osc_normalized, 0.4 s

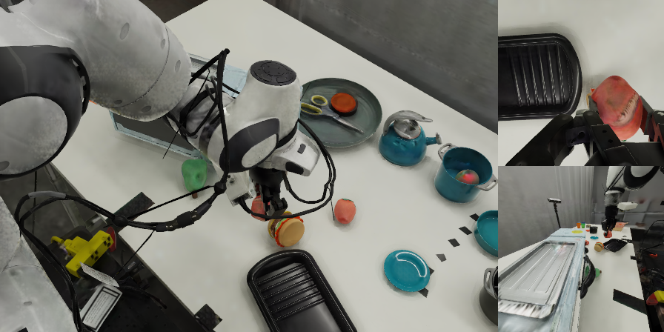R 447 -30 162, -2 -1 -100, 41 91 -2, 41. Camera 29 -393 982, 45 44 -78, 70 -72 0

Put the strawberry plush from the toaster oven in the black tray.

[-0.045, -0.306, -0.197, -0.008, 0.001, -0.143, 0.99]
